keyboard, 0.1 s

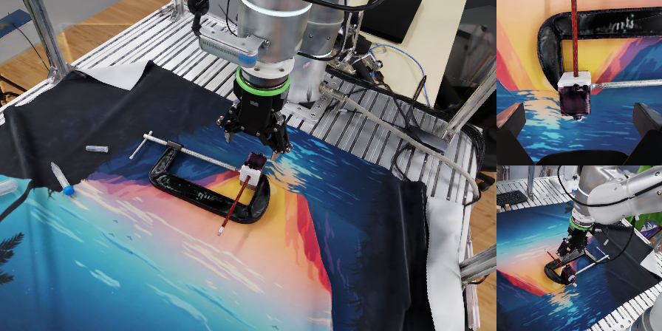R 73 545 453, 3 100 -1, -91 3 42, 91. Camera 695, 10 79 60, 99 -12 0

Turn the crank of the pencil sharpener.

> d9 f11 w22 q1
